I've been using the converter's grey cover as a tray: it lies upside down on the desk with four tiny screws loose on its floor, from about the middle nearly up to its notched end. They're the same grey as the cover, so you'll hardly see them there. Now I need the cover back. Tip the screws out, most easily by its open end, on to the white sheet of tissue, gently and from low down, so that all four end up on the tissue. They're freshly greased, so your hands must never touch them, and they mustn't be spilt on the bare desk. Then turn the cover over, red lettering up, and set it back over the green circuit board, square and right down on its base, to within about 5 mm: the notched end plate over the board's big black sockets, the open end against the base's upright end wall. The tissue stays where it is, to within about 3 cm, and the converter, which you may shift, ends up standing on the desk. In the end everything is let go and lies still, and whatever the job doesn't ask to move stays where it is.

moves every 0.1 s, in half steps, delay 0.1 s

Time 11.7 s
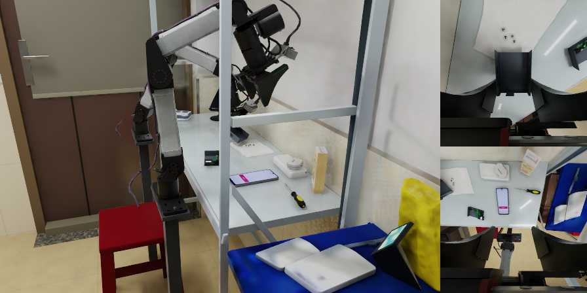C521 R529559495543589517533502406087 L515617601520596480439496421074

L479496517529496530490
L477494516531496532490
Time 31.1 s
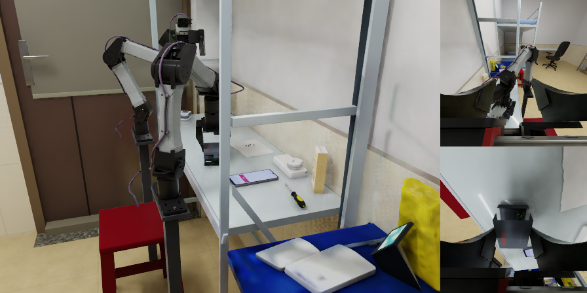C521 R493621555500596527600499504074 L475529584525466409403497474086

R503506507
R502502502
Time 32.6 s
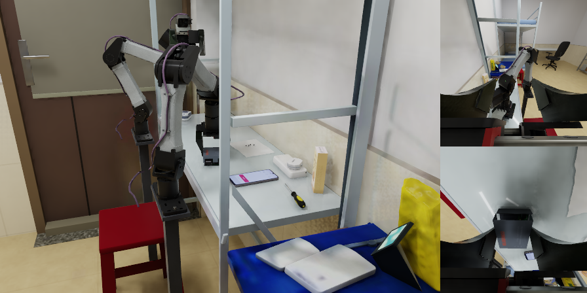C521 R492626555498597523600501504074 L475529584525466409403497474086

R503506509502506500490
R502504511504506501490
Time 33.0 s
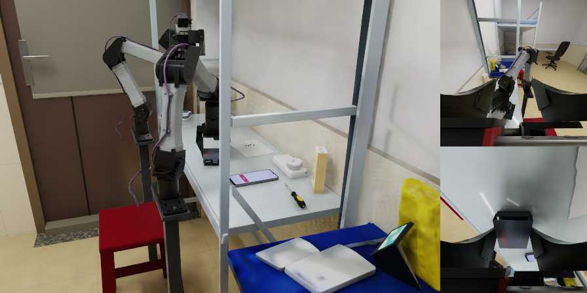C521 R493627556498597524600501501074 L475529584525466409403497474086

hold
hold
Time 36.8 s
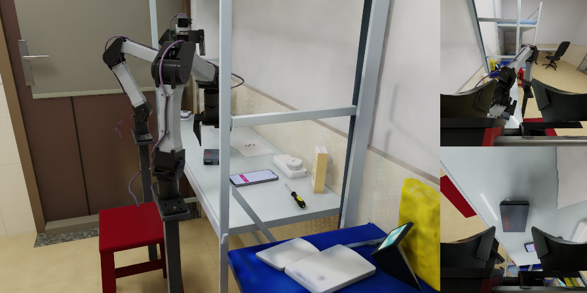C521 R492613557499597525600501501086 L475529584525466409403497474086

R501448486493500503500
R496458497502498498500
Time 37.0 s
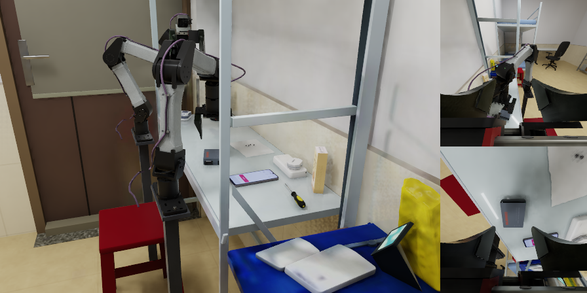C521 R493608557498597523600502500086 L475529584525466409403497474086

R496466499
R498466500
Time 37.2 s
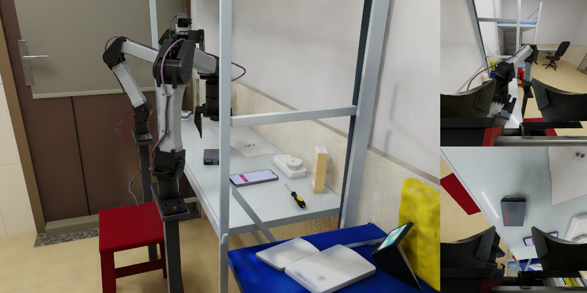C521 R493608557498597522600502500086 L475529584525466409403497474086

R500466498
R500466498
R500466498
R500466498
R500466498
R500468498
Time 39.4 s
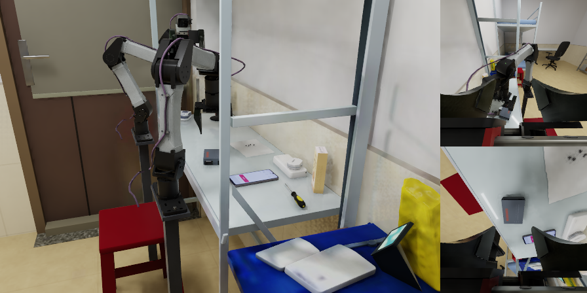C521 R493604557499597524600501501086 L475529584525466409403497474086

hold
hold
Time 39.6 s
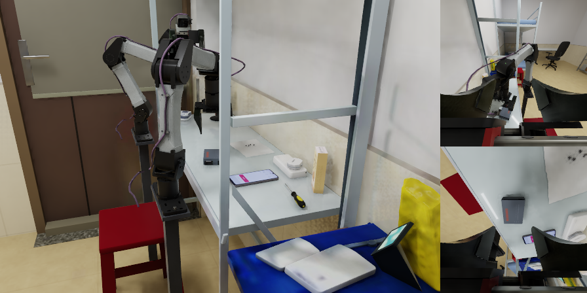C521 R493604557499597524600501501086 L475529584525466409403497474086

done
